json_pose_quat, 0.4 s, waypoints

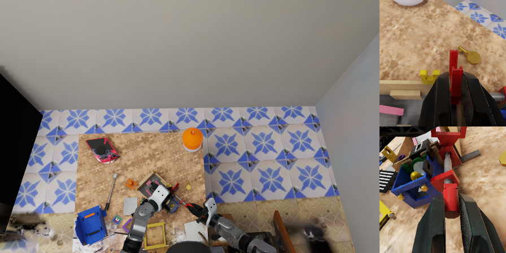R 251 -11 36, 55 79 -26, 63 -60 -49, 10. L 314 62 73, 63 -59 -51, -69 -72 0, 8. Camera 73 13 1146, 44 -3 -90, -3 -100 2
{"right": {"position": [0.251, -0.011, 0.036], "rotation": [0.414, -0.776, -0.172, -0.444], "gripper": 0.010}, "left": {"position": [0.314, 0.062, 0.073], "rotation": [0.184, 0.805, -0.323, 0.462], "gripper": 0.008}}

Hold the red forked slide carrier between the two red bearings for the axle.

{"right": {"position": [0.256, -0.007, 0.036], "rotation": [0.413, -0.777, -0.168, -0.445], "gripper": 0.000}, "left": {"gripper": 0.000}}
